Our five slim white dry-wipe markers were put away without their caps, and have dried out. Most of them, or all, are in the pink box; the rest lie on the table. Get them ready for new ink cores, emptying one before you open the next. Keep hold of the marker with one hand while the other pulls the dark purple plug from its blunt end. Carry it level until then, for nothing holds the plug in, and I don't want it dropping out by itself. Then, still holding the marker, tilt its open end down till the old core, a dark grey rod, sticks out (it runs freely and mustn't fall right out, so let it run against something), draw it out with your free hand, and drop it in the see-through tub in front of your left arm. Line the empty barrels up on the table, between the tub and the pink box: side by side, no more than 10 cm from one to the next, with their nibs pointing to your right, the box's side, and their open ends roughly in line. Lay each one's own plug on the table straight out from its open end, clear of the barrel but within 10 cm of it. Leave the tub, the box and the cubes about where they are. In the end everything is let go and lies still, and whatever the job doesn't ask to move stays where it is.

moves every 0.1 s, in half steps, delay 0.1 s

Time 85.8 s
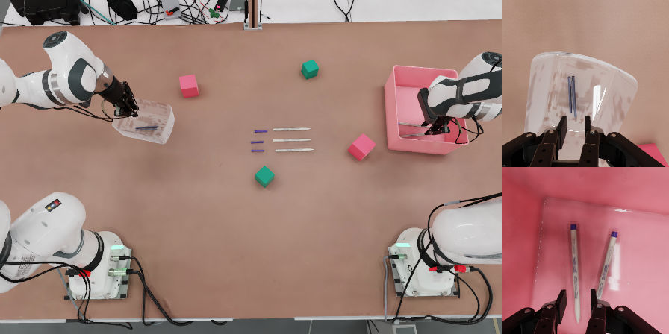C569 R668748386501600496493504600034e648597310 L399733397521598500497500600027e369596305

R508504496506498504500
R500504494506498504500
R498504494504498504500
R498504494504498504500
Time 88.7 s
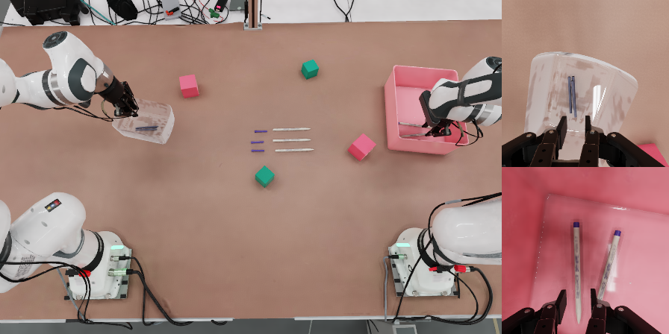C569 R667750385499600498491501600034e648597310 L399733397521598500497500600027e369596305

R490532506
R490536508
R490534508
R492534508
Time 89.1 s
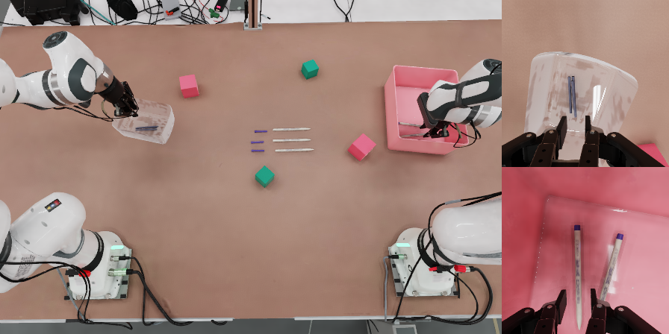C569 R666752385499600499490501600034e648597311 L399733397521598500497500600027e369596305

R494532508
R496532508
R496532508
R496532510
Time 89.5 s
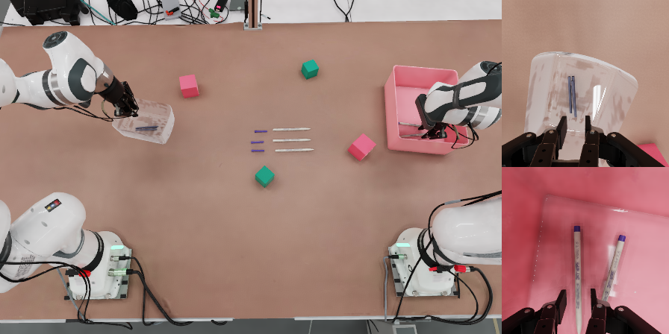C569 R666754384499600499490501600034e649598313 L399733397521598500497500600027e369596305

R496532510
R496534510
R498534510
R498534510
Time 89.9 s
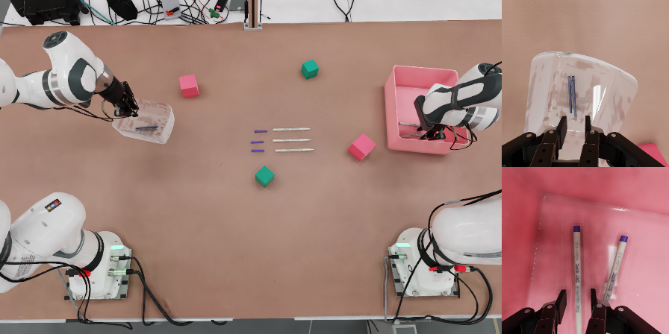C569 R666756384499600499491501600034e649599314 L399733397521598500497500600027e369596305

R498534510
R500500500500500500500
hold
hold
hold
R500498500
R500496500
R500496500
R500496500
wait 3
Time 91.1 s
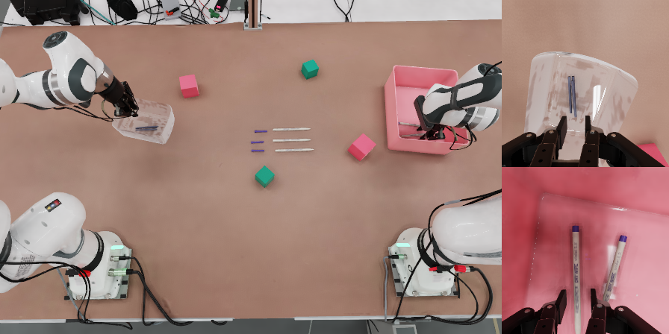C569 R666755385499600499491501600034e649599314 L399733397521598500497500600027e369596305

hold
hold
hold
R500500500500500500466
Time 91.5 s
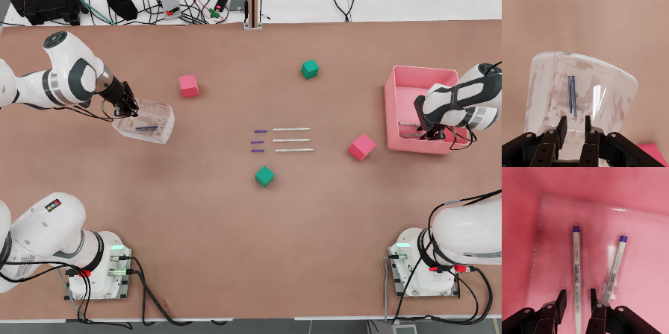C569 R666755385499600499491501600034e649599314 L399733397521598500497500600027e369596305

R500500500500500500466
R500500500500500500468
R500500500500500500485
R500498500500500500492
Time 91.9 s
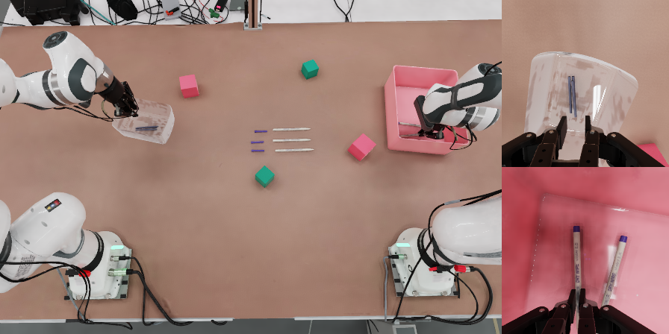C569 R666755385499600499491501600009e649599314 L399733397521598500497500600027e369596305

R500496500500500500491
R500476500500500500491
R500456500
R502416500
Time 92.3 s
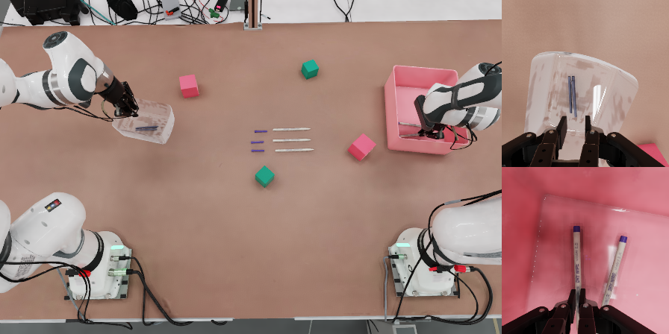C569 R666754384498600498491502600009e648597311 L399733397521598500497501600027e369596305

R502382502
R494354502
R488340504 L502498502
R454362508 L524498502
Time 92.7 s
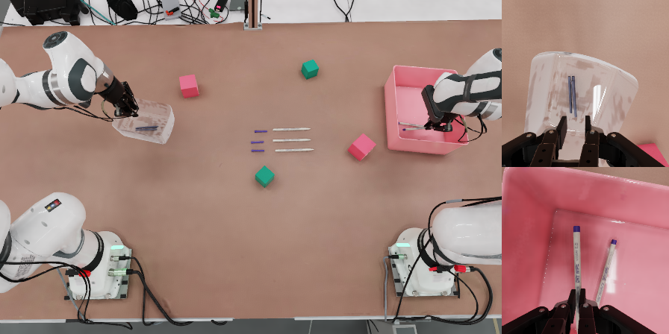C569 R664736385497600498490502599009e646593299 L399733397521598500497501600027e369596305

R420390514502504494491 L546498504
R372438523502504494491 L594498505500500498500
R338474529500504494491 L630500507
R320500535500504494491 L662500509502502498500
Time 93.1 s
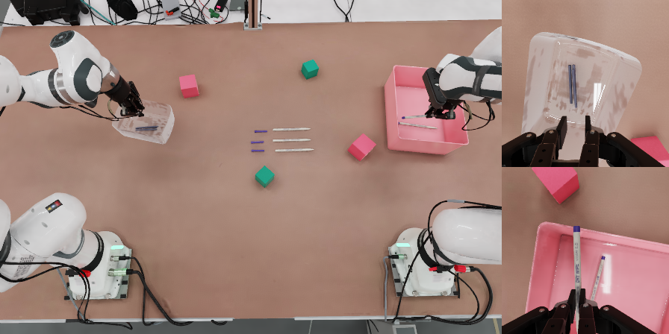C569 R648721386497600500491500600009e642590286 L410732397523597499497502600027e370596307

R312508537498504496491 L678502511
R312510543498506498491 L684504513504502498500
R312512551498506500491 L682506517
R310518555498508500491 L680510519502502496500
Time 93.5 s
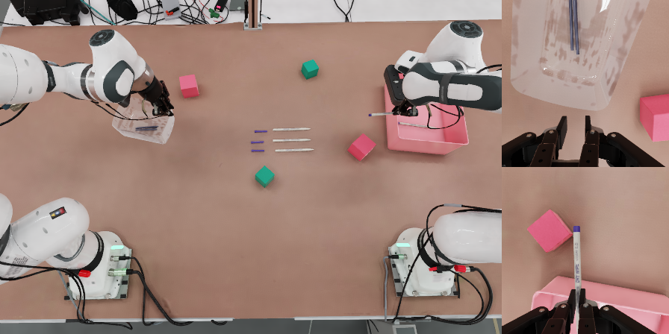C569 R619720388499600500492499600009e637590288 L439731396524597499497501600027e374599313

R308526557496508500491 L678512521
R308540557496506500491 L680512523e568550574
R310554557496506498491 L680514525502500498500e580554570
R310568557498506498491 L682514525
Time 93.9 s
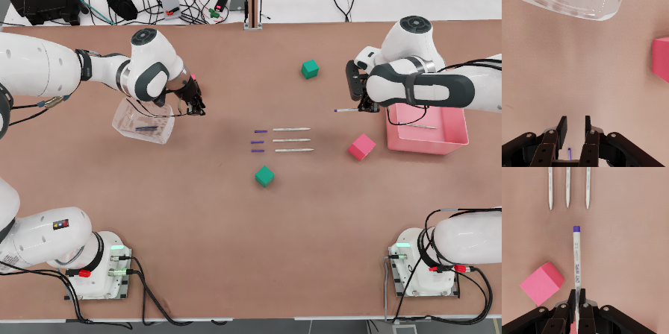C569 R591721392498600500494500600009e632593298 L468731397527596499497502600027e382605323

R310580557498506498491 L682512523504502500500
R310588559498506498491 L670520523
R312594559498506500491 L658530525
R338602555 L632554527
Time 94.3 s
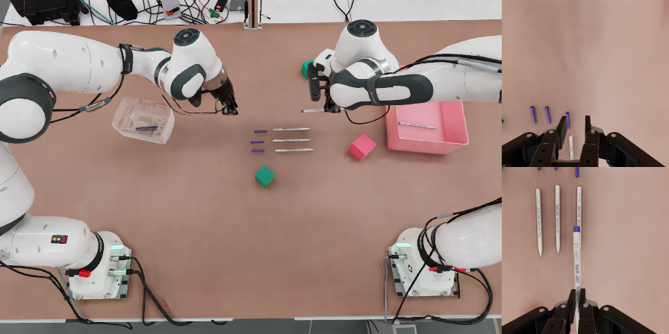C569 R564729396499600500495500600009e625600313 L495731397529596499497502600027e395614330

R364608551 L614572527
R410602544 L594584525
R446592538 L580588524
R472568532502504498491 L566574522
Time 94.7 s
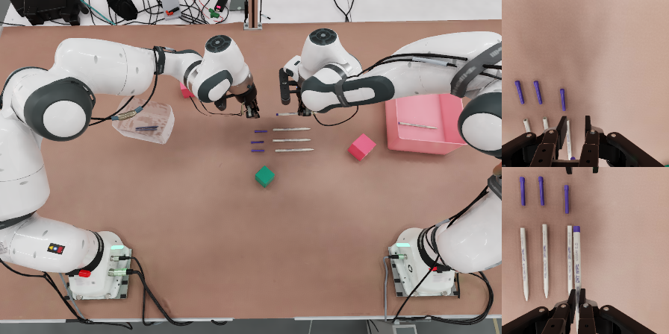C569 R548741399498600497496503600009e617609324 L512741398529596498497503600027e406625336

R484548528504504498491 L560556522506502504500
R488532524506504498491 L546532520506502504500
R488524522506504498491 L536516518506502504500e542530494
R488524520506504498491 L522506516506502506500e534516490
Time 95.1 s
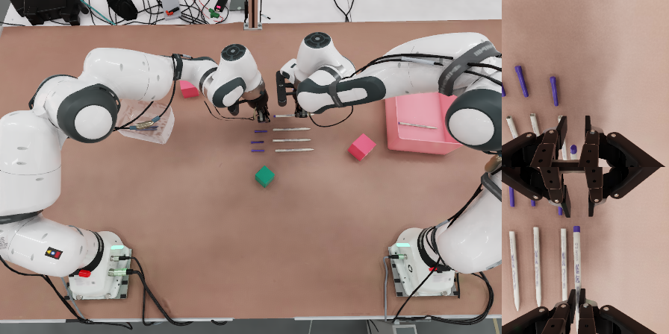C569 R548744400499600497496503600009e616613328 L520748399530595498497503600027e412633339

R488524518506504498491 L512502512506500506500
R488526518506502498491 L508500506504500504500
R488524514 L504502504
R490520510 L500502504
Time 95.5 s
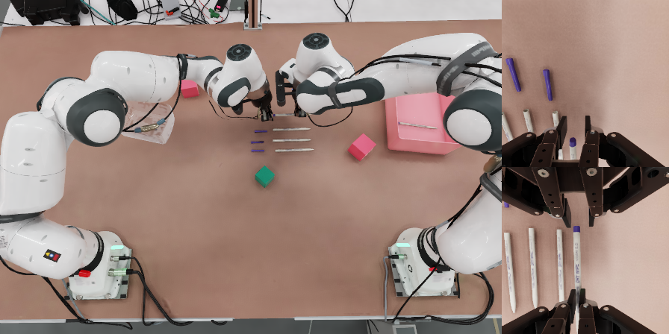C569 R547745402499600499497501600009e615613328 L522748400529596499497501600027e415635339

R494514508 L498504504
R498504506 L500504502
R502498502
R502494500
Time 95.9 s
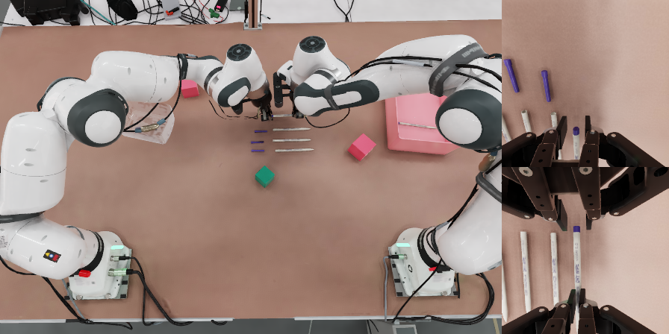C569 R546748403499600499497501600009e614615330 L522748401528596500497501600027e415635338

R502494498
R504494496
R504494496
R504496494
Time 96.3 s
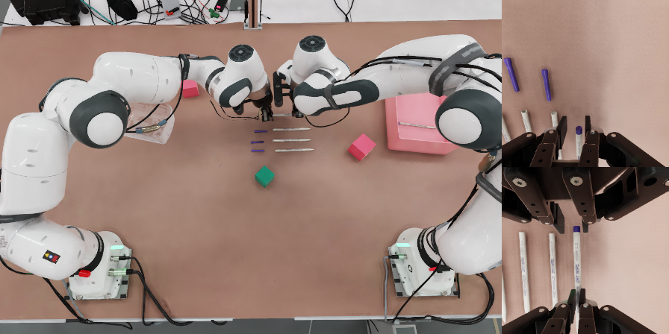C569 R546747403499600500497500600009e614615330 L522749401527596500497501600027e416635338

R504496494
R504496494
R504496494
R504496494
R504496494
R504498494
R504498494
R504500494
R502500496
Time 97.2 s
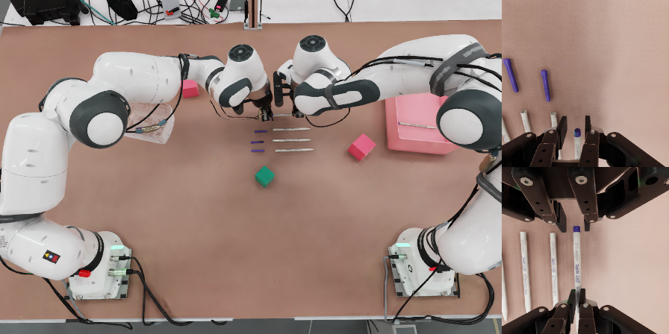C569 R546747403499600500497500600009e614615329 L522749401527596500497501600027e416635338

hold
hold
hold
hold
L498498498500500500474
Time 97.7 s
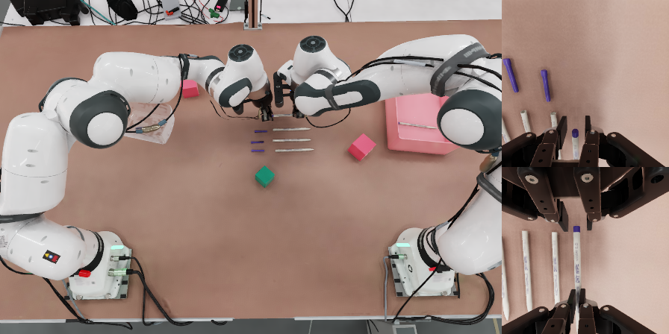C569 R546747402500600500497500600009e614615329 L522749401527596500497501600027e416635338

L498498498500500500474
L498498498500500500474
L498500498500500500491
L496498498500500500494
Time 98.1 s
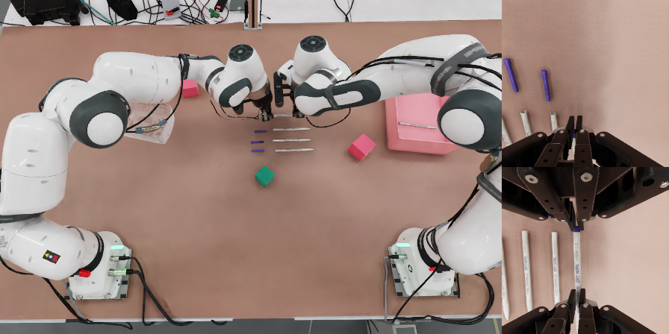C569 R546747402499600500497500600009e614615329 L522749401527596500497501600007e416635338

L494498498500502500494
L484496498500502500494
L474494498
L456494498
L438492498
L424492498
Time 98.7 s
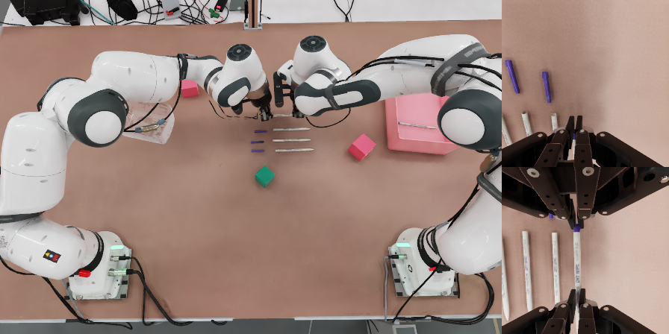C569 R546747403499600500497500600009e614615329 L519749401527596499496502600007e414634339

L418490496
R504504500 L422498498
R510506498 L426506498
R536520500 L440520498
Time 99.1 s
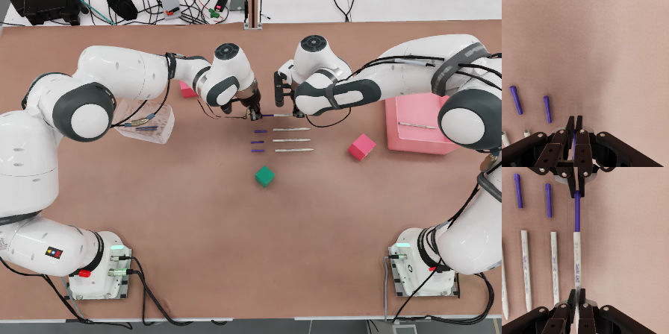C569 R546747403499600499498501600009e615615329 L509750402527596499496502600007e409631339

R562530500 L456530496
R582540504500500500492 L474528494504504498494
R592542506 L486524494504504498494
R574530510504500492492 L494516498506504498494
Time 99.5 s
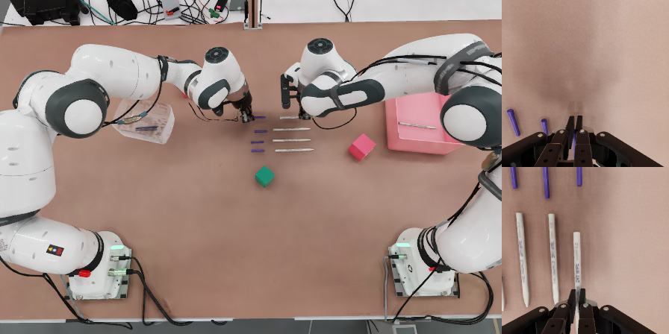C569 R556752403500600497499503600009e616615330 L504754401527596499495503600007e406630340

R552518510504498484492 L498510500506504498494
R518500514504498468492 L498506504506504498520
R496488514504500454492 L498504504506506498520
R474476518504500444492 L498500504504506498520
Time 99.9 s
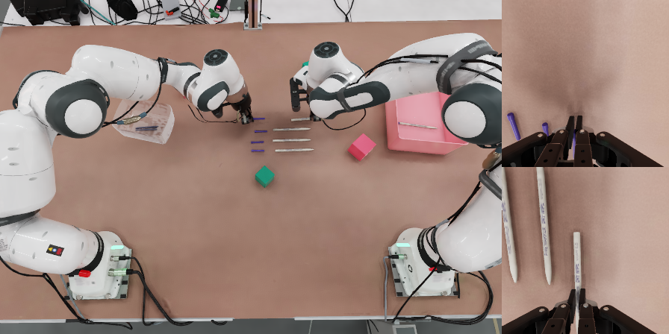C569 R565754403514599498497503600009e615616330 L503754400527596499495503600018e406630340

R460474522506500438491 L498498504504506500509
R454478526506500440491 L502482504504504498500e502484488
R456484528506502442491 L504468504504502494500
R464490528504502456491 L526466502504502482500
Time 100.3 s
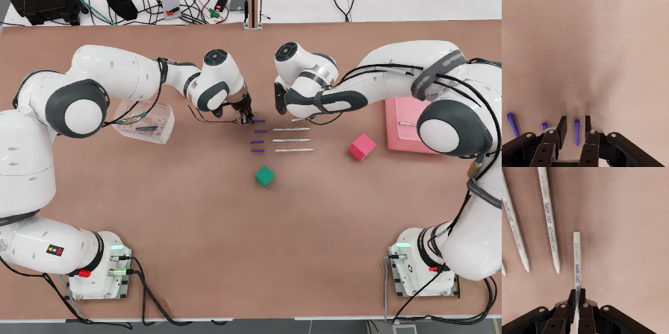C569 R561746401544590499497502600009e604621329 L504754401528596499496502600027e405630340

R472490524504502470491 L544468500504502470500
R482486518504502484491 L564482494504504456500
R490478512504502492491 L576498492502504446500
R494480508 L586514494502502440500
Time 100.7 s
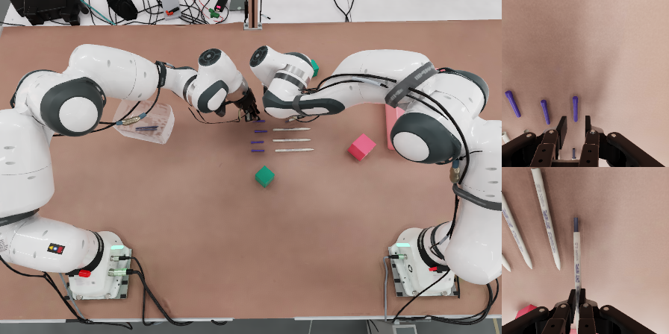C569 R559743402554584499498502600009e597627329 L512749401544590501497500600027e402632343

R494484506 L594522497500502436500
R494492504 L594524501500500440500
R494496502 L592518502500500444500
R494498502 L582512510500498460500
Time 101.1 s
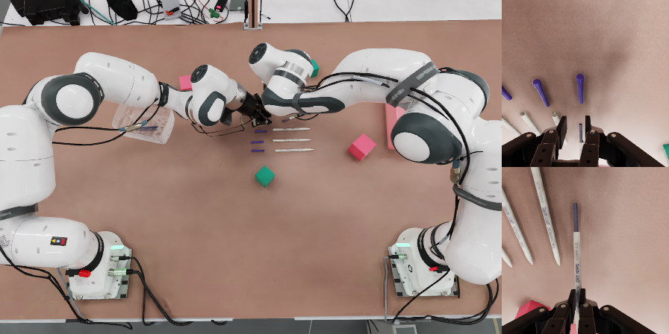C569 R559741403555584499498502600009e597627329 L524753399567574501498501600027e397645350

R494500502 L574508516500498472500
R494500502 L564504518502500484500
R496500504 L558502516504500490500
R496500504 L548502514504500496500
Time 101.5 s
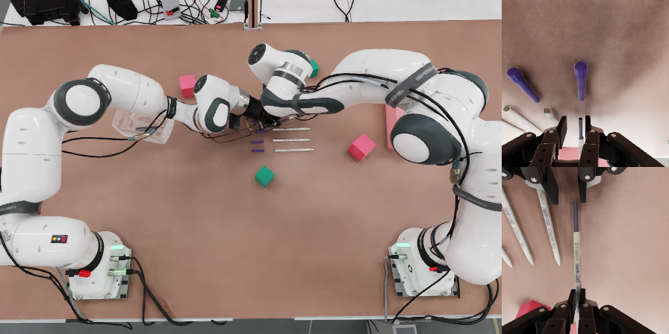C569 R558741403555583500498501600009e596627328 L532755400575566501497502600027e396657354

R498502504 L540502510
R500502502 L528504508
R500504502 L516508508
R500504502 L508510508
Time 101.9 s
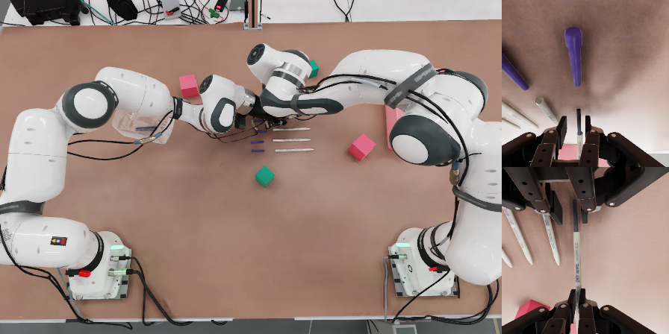C569 R558740403555583501498500600009e596627328 L537754400576565501497501600027e399659353

R498504500 L506510506
R498504500 L506508504
R498504500 L506506500
R498504500 L504502500
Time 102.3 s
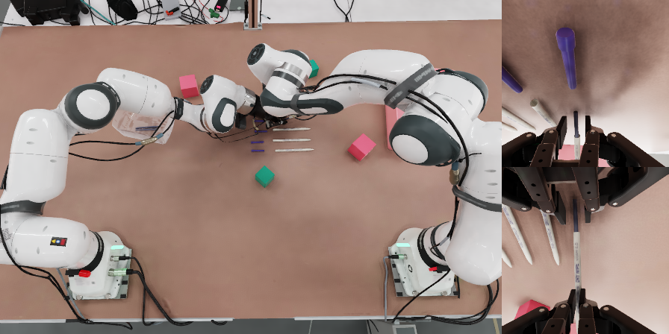C569 R558740403555583501498500600009e596627328 L537755401575566502497501600027e400660353

R498504500
hold
hold
hold
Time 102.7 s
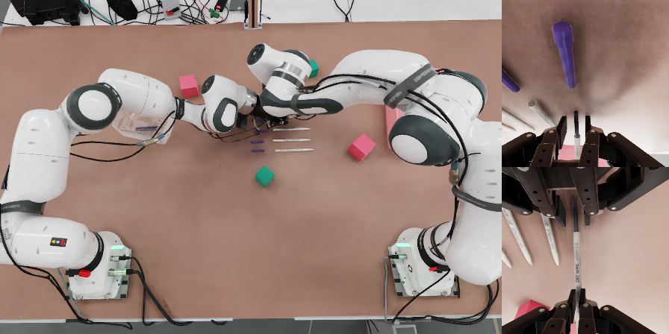C569 R558740403555583501498500600009e596627328 L538755401575566501497501600027e400660353

hold
hold
L498498498500500500474
L498498498500500500474
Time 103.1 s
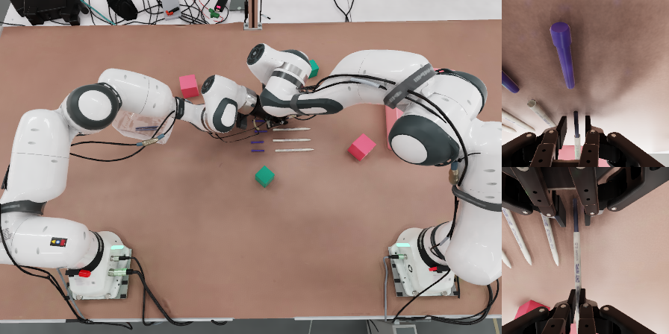C569 R558740403555583501498500600009e596627328 L538755401575566502498500600027e400660353

L498500498500500500474
L498500498500500500491
R502496500 L494498498
R504490500 L490496498
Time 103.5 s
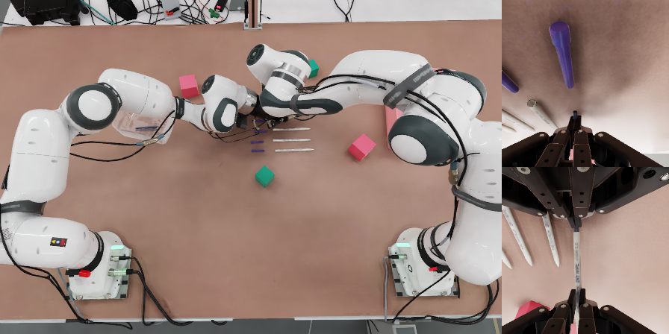C569 R558741403555583501498501600009e596627328 L538755401575566502498500600004e400660353

R506472500 L476490498
R510454500 L464484498
R514436500 L450476496
R518420498 L440468492
R518426496498498504491 L426448488
R518436494498498506491 L414430486
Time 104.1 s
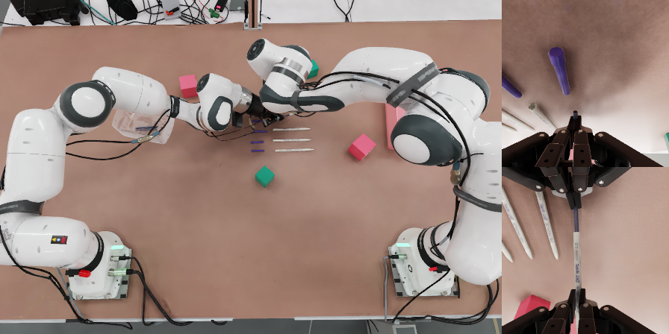C569 R559734404556583501499499600009e597625328 L532753403576565502497501600004e394658354

R506476490496496520491 L394412481502502504496
R498514484494498534491 L376402477502504508497
R486552482494498550491 L346408473502504522496
R478570480494498560491 L322422467500504536496
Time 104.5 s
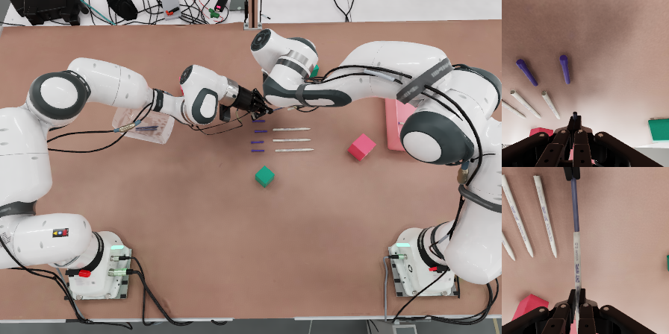C569 R555735406545589501499499600009e601622328 L518741404576565502497501600004e382646352

R472572478494498564491 L300438465500502550496e449296396
R470566474496498566491 L290446463500502560496e475292374
R470556472498498560491 L286448465500500564497
R474548474498498554491 L282448471502496566496
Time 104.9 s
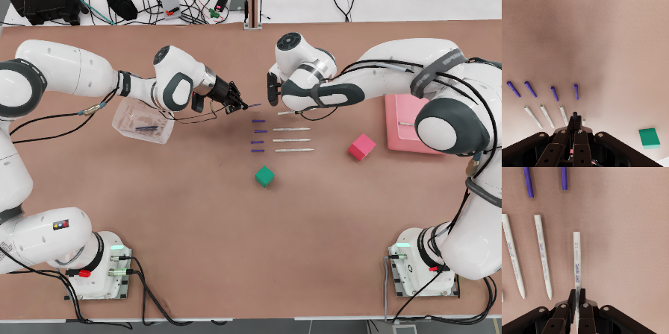C569 R549749406514599500499501600009e608620331 L492734402558581498500502600004e373625342

R484534474498498536491 L284448477502496562497
R488522478500498524491 L286448479504496560496
R490512482500498514491 L290456479504496550497e529390356
R488508484500498510491 L296466479504496540497e529410366
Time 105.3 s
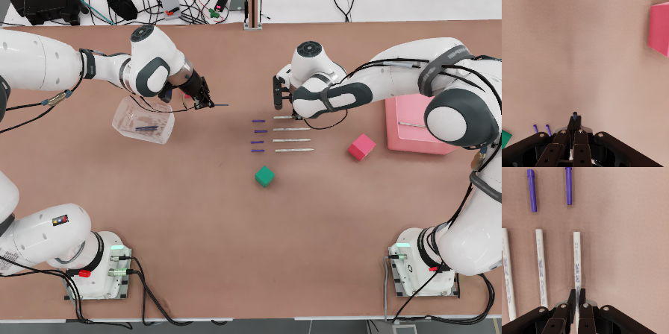C569 R546756405500600499498501600009e611620333 L461728401532595498499502600004e373607325

R492504488500500508491 L298478479504498524497
R496500490500500506491 L300488479504500512497
R500496492500500506520 L300496479504502506497
R500492492500500506520 L304500479
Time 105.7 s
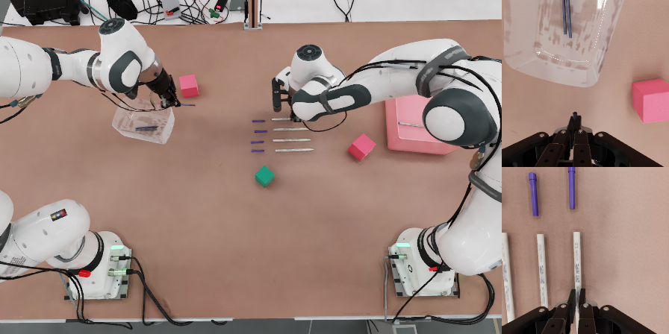C569 R545757404499600499498501600009e611621333 L430727400522598499497502600004e373598311

R500494492500500506520 L330508479
R500494492500500506509 L354512481
R504478492 L398518485
R506464494 L430522492
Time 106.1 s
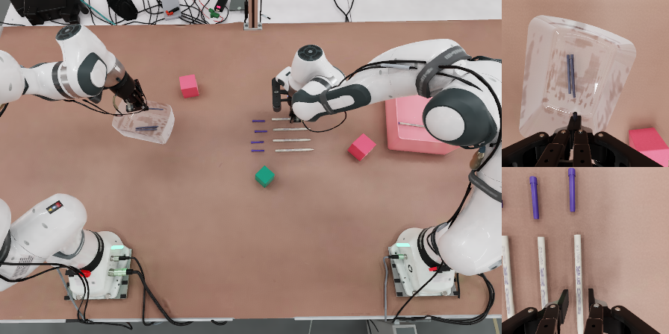C569 R544757404497600499498501600029e612620333 L405731397521598498497503600004e370596306

R520422494 L464514498
R532384494500500498500 L484508504506502498497
R582372486498504498500 L498502506506504498523
R628372479498506496500 L502498510508504498523
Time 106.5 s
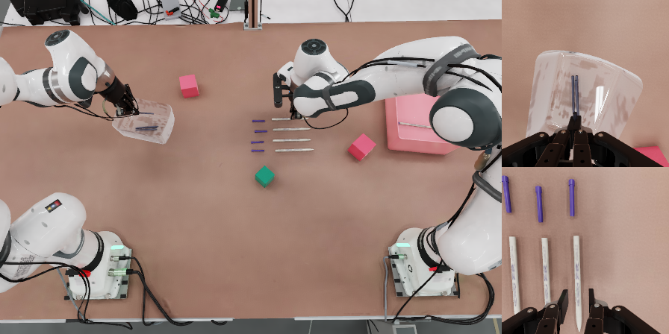C569 R546747405496600500499500600029e615615329 L400733396520598497496504600004e369596305

R674392471498506496505 L502498510508504498523
R702410465498508496505 L502498510508504498510
R712422459498508496500 L502498510506504498500
R712426457498508496500 L502498510506504498500
